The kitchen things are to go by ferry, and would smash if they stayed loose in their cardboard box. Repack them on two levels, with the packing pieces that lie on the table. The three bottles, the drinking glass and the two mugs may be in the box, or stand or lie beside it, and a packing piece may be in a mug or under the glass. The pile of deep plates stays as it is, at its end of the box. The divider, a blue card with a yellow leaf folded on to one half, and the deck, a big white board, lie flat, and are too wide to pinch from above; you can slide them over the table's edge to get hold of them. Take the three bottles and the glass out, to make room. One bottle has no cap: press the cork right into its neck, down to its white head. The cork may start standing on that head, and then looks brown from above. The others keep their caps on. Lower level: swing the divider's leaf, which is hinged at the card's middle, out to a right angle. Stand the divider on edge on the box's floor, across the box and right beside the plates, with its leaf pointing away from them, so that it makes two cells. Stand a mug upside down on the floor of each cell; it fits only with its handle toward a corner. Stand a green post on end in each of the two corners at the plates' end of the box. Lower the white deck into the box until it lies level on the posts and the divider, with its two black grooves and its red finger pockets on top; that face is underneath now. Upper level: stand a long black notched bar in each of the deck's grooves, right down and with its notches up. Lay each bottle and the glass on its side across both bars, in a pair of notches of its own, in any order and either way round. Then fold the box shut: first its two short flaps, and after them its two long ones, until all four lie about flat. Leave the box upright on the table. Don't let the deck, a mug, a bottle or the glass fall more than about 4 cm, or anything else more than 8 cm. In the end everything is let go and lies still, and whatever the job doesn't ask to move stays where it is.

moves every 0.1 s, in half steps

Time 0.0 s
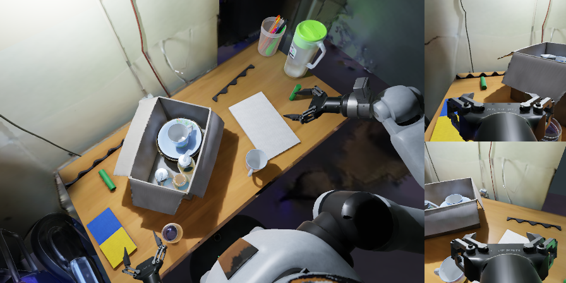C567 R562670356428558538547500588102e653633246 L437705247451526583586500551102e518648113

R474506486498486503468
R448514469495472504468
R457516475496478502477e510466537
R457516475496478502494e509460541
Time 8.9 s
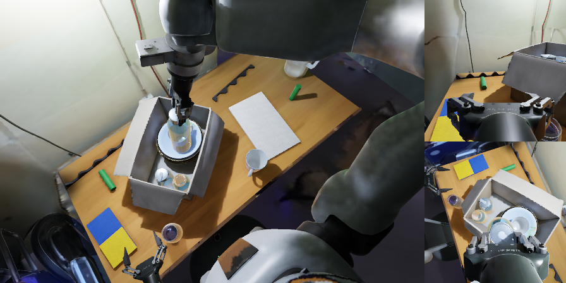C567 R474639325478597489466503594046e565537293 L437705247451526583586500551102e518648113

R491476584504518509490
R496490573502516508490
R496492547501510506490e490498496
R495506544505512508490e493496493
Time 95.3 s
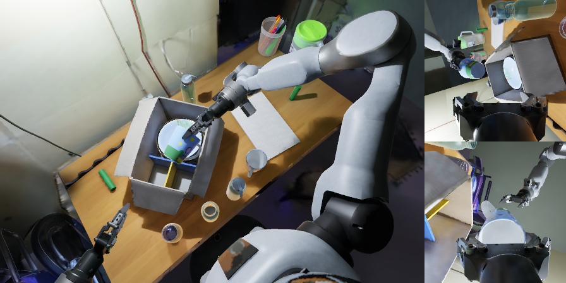C567 R473662313427513433509404472089e585585337 L442664267536537586461589478089e436619114

R507486478470510509490 L544474547500522504500
R506486483476508508490 L538480536499518502500e440484545
R506488483476508508490e533546507 L537480535498516499500e444484547
R506482483472508511490e539552506 L542478541500518496500
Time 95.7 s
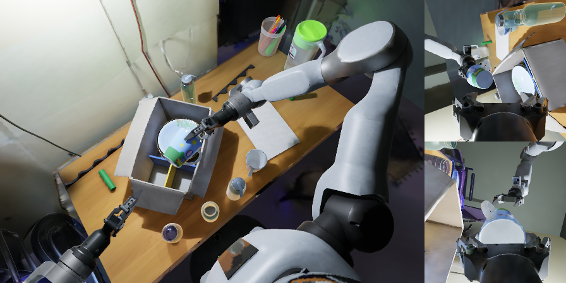C567 R475660310422497437513402489089e589592338 L451659275548537580459590483089e423618124

R505486484476508508490 L538480536502516497500
R506486483476508508490 L538480536500514496500
R506482483475508510490 L539476539500514496500
R509488482477506507490e532544499 L537480535501514498500
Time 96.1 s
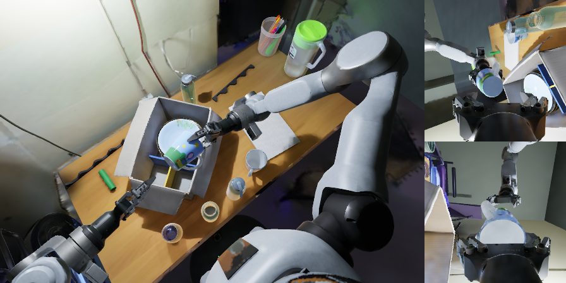C567 R476658307419483443518402504089e593600339 L460655283558534574460591489089e413617135

R505488489487504506490e534536495 L518490521500508500500
R504486493488504507490 L514490516501506498500
R503486492487504506490 L517488518501506498500
R503488492488504504490 L519488519501506498500
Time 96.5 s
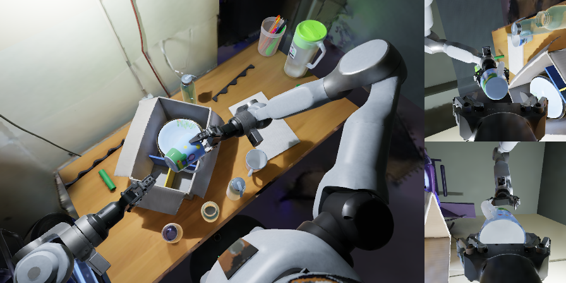C567 R477658305418476447520403512089e597605339 L464653286562533571461592491089e408617142

R502488494491504504490e523524493 L514490516501506498500
R502488494492504505490e526526493 L509492513
R503490495492502505490 L508492510500504500500
R502490497495500504490 L506494509
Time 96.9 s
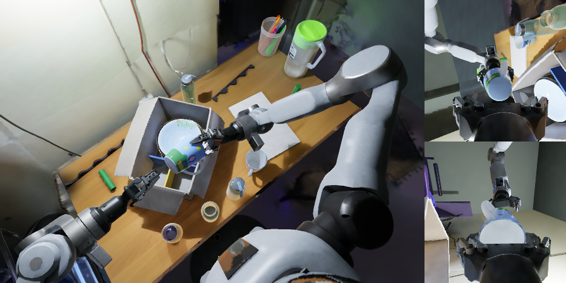C567 R478657304418473450522404516089e599608338 L466651288565533569462592492089e406617146

R501488498495502504490 L505496508500502500500
R501490498495502504490e518518495 L506496509
R502490497493502503490e520520494 L506496509501502498500
R501490498496502502490 L506496506
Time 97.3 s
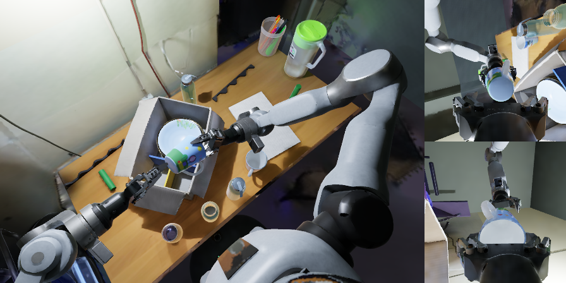C567 R478657304417471452523404519089e602611338 L468650290566532568462592493089e405617148

R498490499 L502498504
R499490502
R499492502
R499492502
R499492502
R499492502
R499492502
R500494500
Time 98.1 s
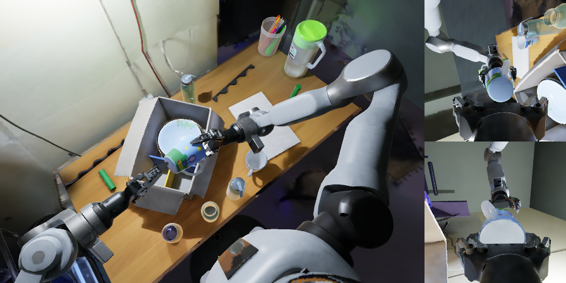C567 R478656304417470452523405519089e602611337 L468650290566532568462592493089e404617149

R500496500
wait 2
L508508510499502497500
L517518518
L511516512
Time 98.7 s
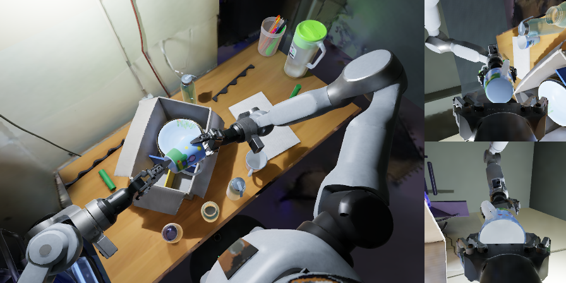C567 R478656304418470452524405519089e602611337 L470652293567531568463593493089e403617152

L512510510
L513508513
L516510512
L512508510
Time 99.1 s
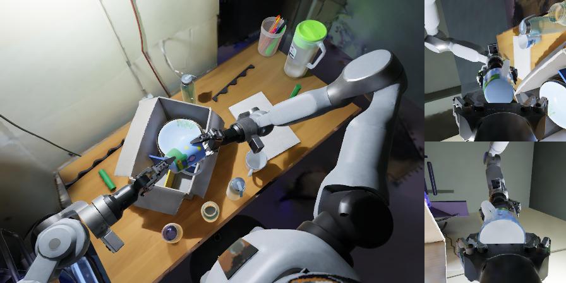C567 R478656304418470452524405519089e602611337 L472653295567531568464593494089e402617155

L512508508
L509510508
L509510508
L509508508
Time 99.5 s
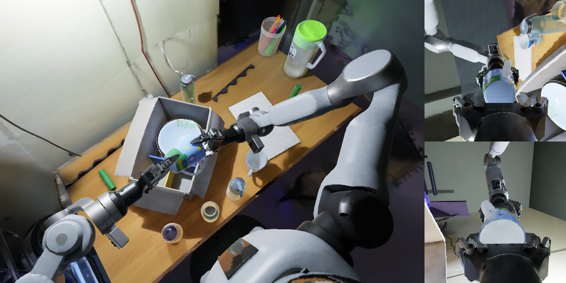C567 R478656304418470452524405519089e602611337 L475654297567531568464593494089e401617158

L505506503
L500504500
L498504499
L498504499
L498504499
L501504498
hold
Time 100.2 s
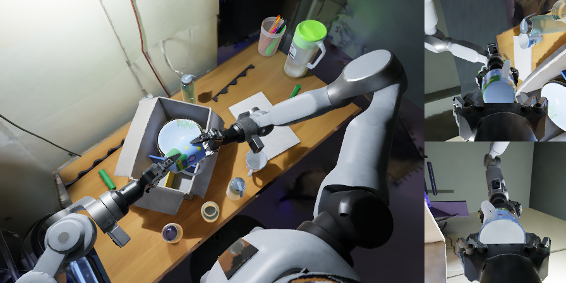C567 R478656304418470452524405519089e602611337 L475654298567531568464593493089e400617159

hold
hold
L500502500498500499460
L500502500498500499460
L500500500500500500460
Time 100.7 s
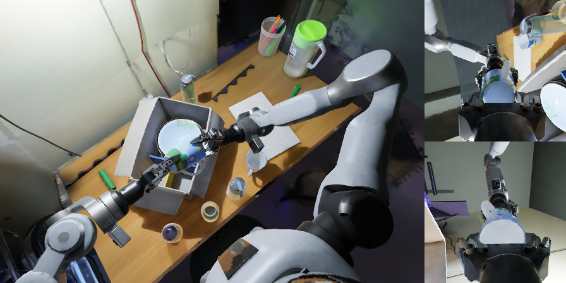C567 R478656304418470452524405519089e602611337 L475655298567531567464593493068e400617159

L500500500500500500460
L500500500500500500460
L500500500500500500460
hold
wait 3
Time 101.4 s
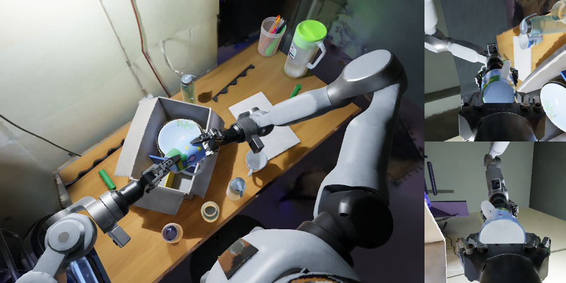C567 R478656304418470452524405519089e602611337 L475655298567531567464593493068e400617159

R500498500500500500514
R500498500500500500514
R500500500500500500512
R502504501
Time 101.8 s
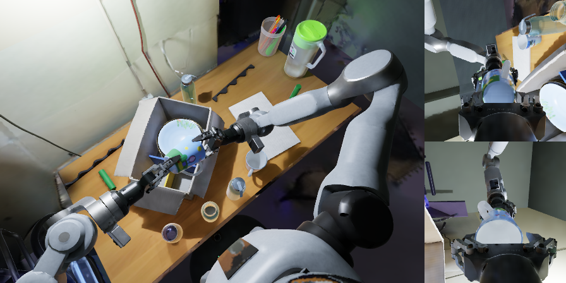C567 R478655304418469452525405520102e602611337 L475655297567532567463593492068e400617159

R500506500 L500496500
R500506500 L500496500
R500506500
R500506500
R500506500
R525516513
R549526527500500496500
R560532540500504493500
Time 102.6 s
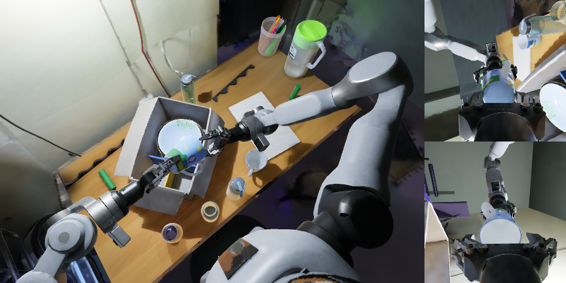C567 R484658306417470452523405520102e606612335 L475655297567532567464593493068e400617160

R534516524e537510483
R522518514502504489500e545504474 L485522512491502506490
R526526507504504479500 L468544524481504514490
R531526511505506477500 L455550533482502517490
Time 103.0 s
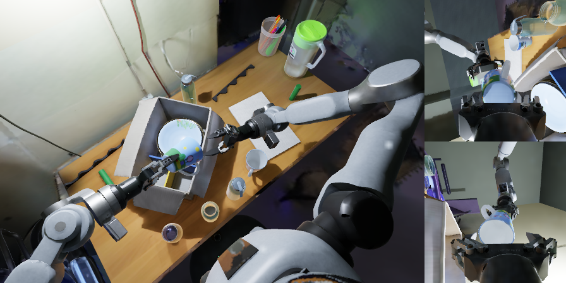C567 R489663309414479454514403518102e615612330 L473660299567539563459590487068e399616164

R535526508506506475500 L462542526478498519490
R538534508508508469500 L472540518470496524490
R537530509507510467500 L488522511472498525490
R535524508508510469500 L492514505472496525490
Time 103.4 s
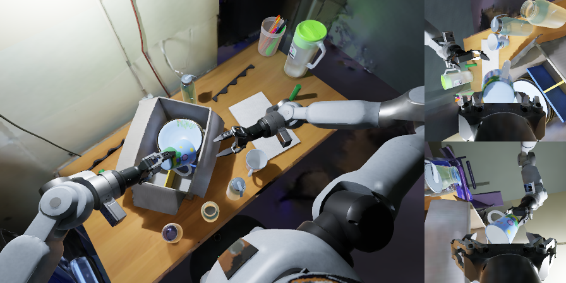C567 R498673311409506458488401512102e634616313 L467668303556563553445577467068e397610177

R533520507509508470500 L497508501472494525490
R533522507508508469500 L500506500472494525490
R541542503507508459500e531466451 L499506502471494527490
R550548503509508453500e533474445 L495506504471494527490
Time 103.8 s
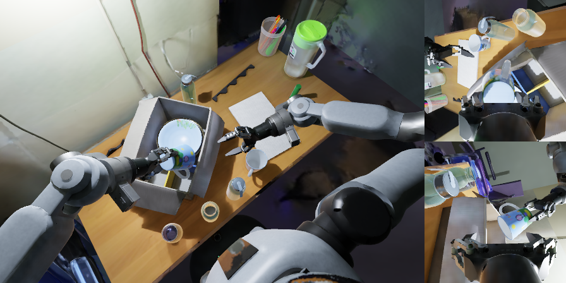C567 R505680314411529465466406508102e643617302 L468669302541582539434557450068e398600192

R545538500510508459500 L494504506472492525490e514462585
R535530501508508465500 L492506505472490525490e521466587
R532530502507506467500 L497502505472492525490
R533530504507506467500e513516473 L494500506473492528490
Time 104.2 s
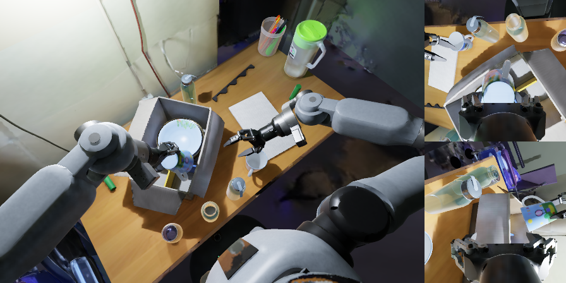C567 R513688315421555472441419506102e647615294 L468670302524595522429532437068e403591210

R533532504508508465500e510522478 L490500508474492529490
R529526507511508469500 L491500504473492528490
R529526502509506468500 L492516502474492526490e566440578
R531528503507508467500 L492534502477492525490e571444574
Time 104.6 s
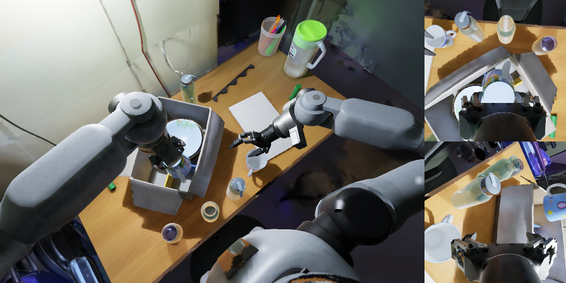C567 R520695317435573480425434506102e648617292 L469671302507600505429509431068e413581226

R525524502506504473500e495516511 L489554498486494517490
R522522500505502477500e494518513 L492566495496498507490
R517518504507504478500 L495574490
R510512499504502486500 L500550488e506500509
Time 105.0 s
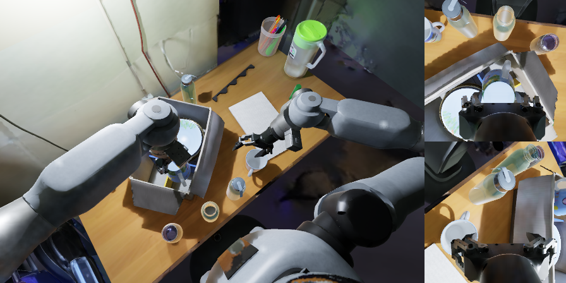C567 R526701317450586486413451507102e646619296 L468685301501600500430501429068e418581233

R517518499505502482500 L498520492e512482503
R532530506508506469500 L494500498
R534534503507506467500 L494500498
R535536501507506467500 L495500497
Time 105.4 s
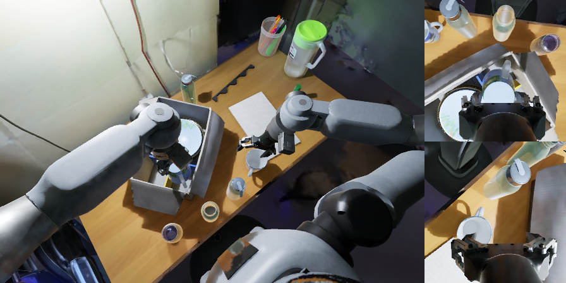C567 R533707319469595493405470510102e642618303 L469686301501600500430500429068e419579233

R534534503506506468500 L495500497
R527530498504504472500 L495500497e510484499
R524526499503504476500 L497500498e510482499
R514516497502502489500 L494500498
